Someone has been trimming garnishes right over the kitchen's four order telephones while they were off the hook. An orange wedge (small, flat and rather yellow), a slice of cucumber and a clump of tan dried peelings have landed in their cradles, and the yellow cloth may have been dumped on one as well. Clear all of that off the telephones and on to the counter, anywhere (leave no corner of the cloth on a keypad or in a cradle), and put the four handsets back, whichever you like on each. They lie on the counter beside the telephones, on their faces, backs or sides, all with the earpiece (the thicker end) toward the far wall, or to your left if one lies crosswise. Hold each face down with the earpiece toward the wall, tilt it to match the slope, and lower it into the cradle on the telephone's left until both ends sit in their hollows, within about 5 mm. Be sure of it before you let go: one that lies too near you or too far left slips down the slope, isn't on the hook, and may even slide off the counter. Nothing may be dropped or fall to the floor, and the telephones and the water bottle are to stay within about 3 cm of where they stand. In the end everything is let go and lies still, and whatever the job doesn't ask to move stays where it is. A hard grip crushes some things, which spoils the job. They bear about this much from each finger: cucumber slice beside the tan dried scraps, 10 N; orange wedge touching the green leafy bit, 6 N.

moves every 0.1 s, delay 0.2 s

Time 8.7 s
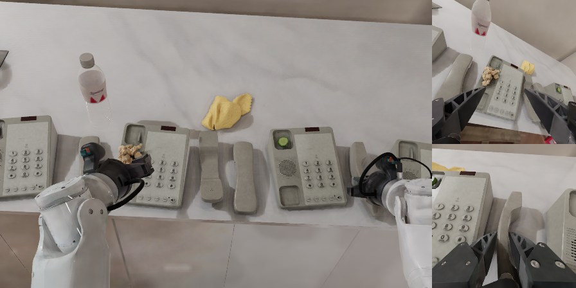C551 R597711397487568572598500518020e590658273 L464682382519557580590458508071e455673258

L504480521491502496500e476478543
R497485500 L499488512497500500500e483487520
R495471500500500501490 L499498503
R498473502
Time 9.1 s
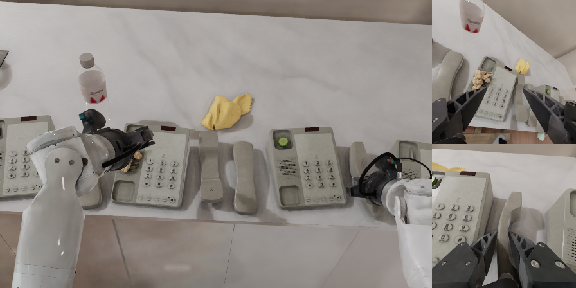C551 R597710397487568572598500518020e590658273 L466676390527565571587451512066e441666273

R493476501501499503490 Le483495501
R484474500501499505490 Le478493501
R482469502502499504490 L498501500
R477473502501498505490
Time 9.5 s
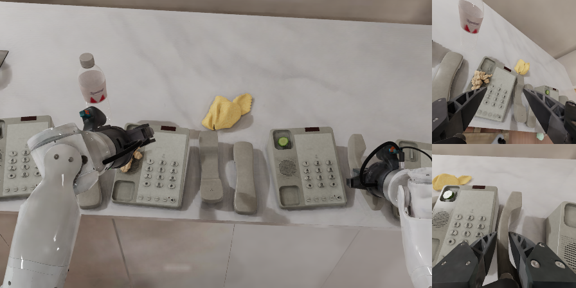C551 R593700396484568571598503519020e591658272 L466675390527566570587452512066e436665274

R473476501501498507490 Le478492501
R472475502502498507490 Le472489502
R469481502502498507490 L498501499
R465488502502497508490e494504500 L501501499
